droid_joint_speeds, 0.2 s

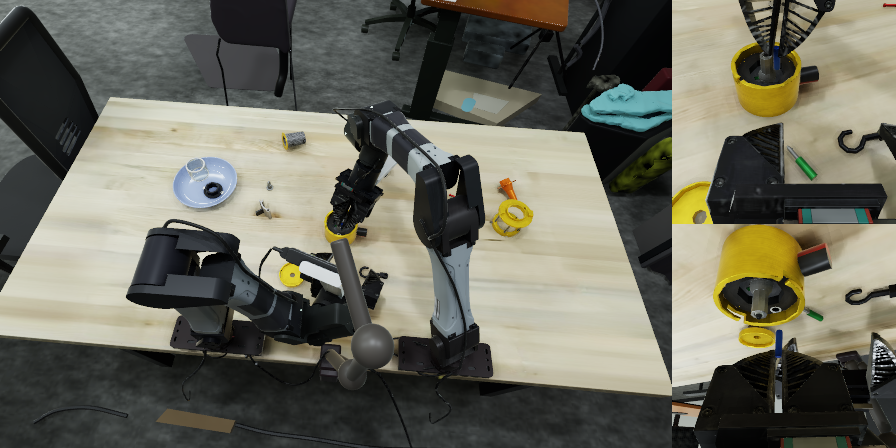R joints 28 123 106 -88 -26 55, 270 -5 101, -41 27 -87, -50 -86 -4, 6. L joints -88 90 21 25 -61 -41, 177 -27 66, 89 -31 -34, -33 -95 1, 93. Camera -170 -8 846, 50 3 -87, 9 -100 2

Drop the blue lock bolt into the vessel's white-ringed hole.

[0.00, -0.01, 0.00, -0.02, 0.00, 0.00, 1.00, 0.00, 0.00, 0.00, -0.01, 0.00, 0.00, 0.00]
